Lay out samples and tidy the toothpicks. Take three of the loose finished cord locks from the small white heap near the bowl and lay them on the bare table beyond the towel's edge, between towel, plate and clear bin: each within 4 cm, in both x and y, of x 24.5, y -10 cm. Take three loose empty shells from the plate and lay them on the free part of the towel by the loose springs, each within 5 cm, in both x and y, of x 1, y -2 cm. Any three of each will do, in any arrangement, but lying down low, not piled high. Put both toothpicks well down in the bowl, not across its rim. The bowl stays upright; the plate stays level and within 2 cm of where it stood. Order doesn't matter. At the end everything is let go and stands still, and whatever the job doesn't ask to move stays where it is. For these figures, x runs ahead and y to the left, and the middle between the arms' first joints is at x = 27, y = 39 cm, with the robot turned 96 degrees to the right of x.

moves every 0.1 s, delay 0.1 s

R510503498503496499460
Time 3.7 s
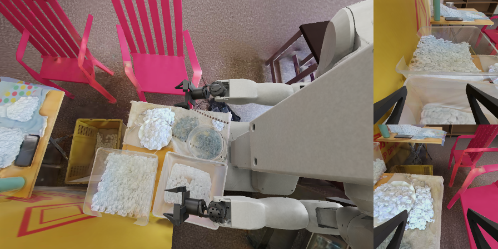C576 R489679332408539505504498600089e647664319 L480675211407536506506500600089e640664207

R519504492505491498460 L501503499
R525507492509485495460 L501503499
R519505494509485495463 L500502499
R521504493513479493479
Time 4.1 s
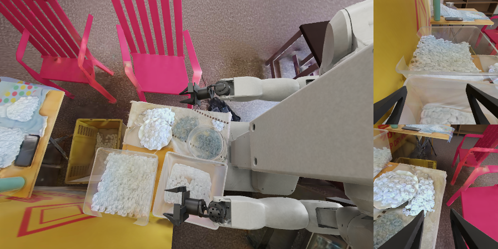C576 R495682331409542499495492600039e653660326 L480675211407536506506500600089e640664207

R524504491516474492493 L501502499
R530506490520468490500e503468593
R534509491523464488500e495460604
R536510489526460487500e485453612
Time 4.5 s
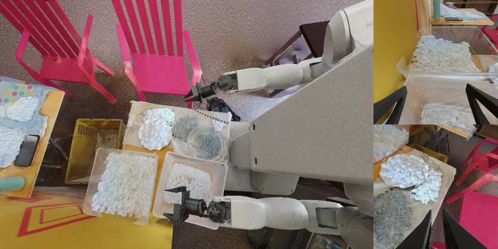C576 R503684329416551483468477592016e656654348 L480675211407536506506500600089e640664207

R539510489528456485500e473446619
R542511489531452484500e460438625
R546513489534448482500e447431629
R550514490537444481500e432424631
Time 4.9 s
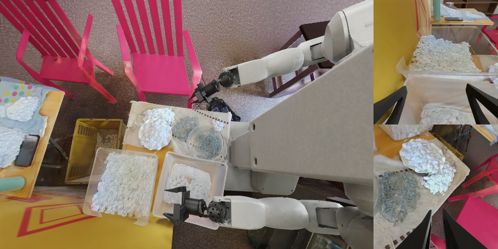C576 R509686326426561472444467576016e654646368 L480675211407536506506500600089e640664207

R551514492538443481500e423422625
R548514495535448482500e425427611
R550514498538445481500e415426605
R549514501538446482500e411430595
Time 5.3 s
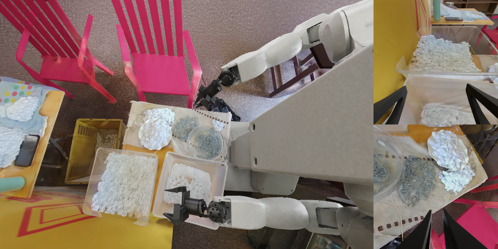C576 R516688322441572464422463551016e646637386 L481675211407536506506500600089e640664207

R547514505536450483500e415436582
R545514509535452484500e418443569
R539512513533457486500e427452556
R535513515531460487500e434464542
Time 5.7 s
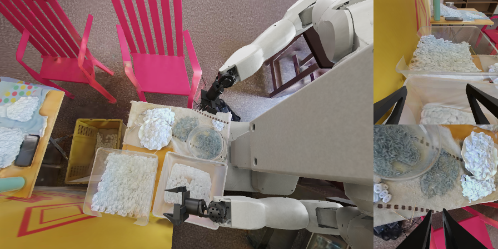C576 R523691318459583462409464520016e634629399 L481675211407536506506500600089e640664207

R526510516527467490500e446475529
R521510513524469491500e455489516
R516508510519475493500e465497508
R513512507519475493500e469508500
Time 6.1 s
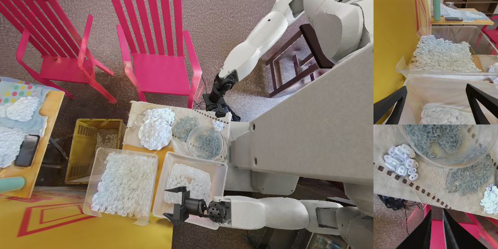C576 R534696320483596476406478476016e618623408 L481675211407536506506500600089e640664207

R506510504514481495500e477511496
R505515501515478494500e478520490
R502519499512481495500
R499520496509485496500
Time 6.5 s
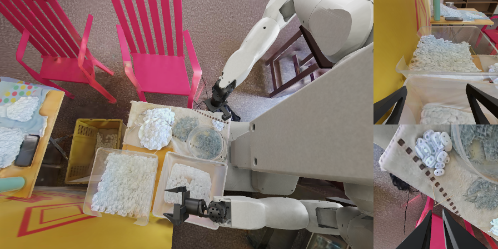C576 R540702321498600494417495445016e610627407 L481675211407536506506500600089e640664207

R495516497505492499500
R496513499
R498509499
R499508501
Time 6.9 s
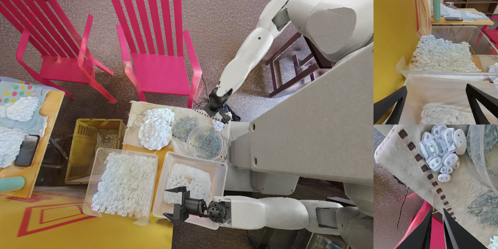C576 R539709320500600500423500437016e607633403 L481675211407536506506500600089e640664207

R499504500
hold
hold
hold
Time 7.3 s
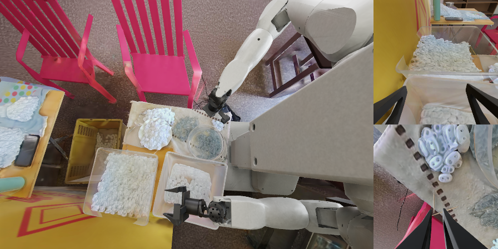C576 R539710321500600500423500437016e607633402 L481675211407536506506500600089e640664207

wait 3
R502503500
R504505501
R504506501
R502506501
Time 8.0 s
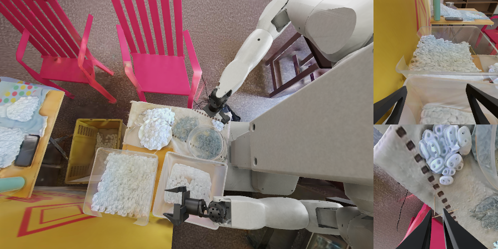C576 R540711320500600500423500436016e607633402 L481675211407536506506500600089e640664207

R502508501
R502507501
R501507500
R501508500
